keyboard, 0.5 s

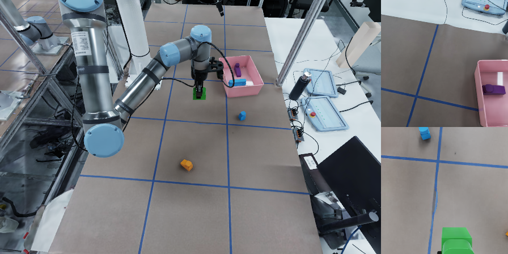R 38 701 676, 0 100 0, 0 0 -100, 32. L 204 652 1374, 42 91 5, 12 0 -99, 87. Camera 1021, 0 83 56, 100 0 0

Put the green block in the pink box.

R> d84 f50 w59 k1 q2 x31 L> x1
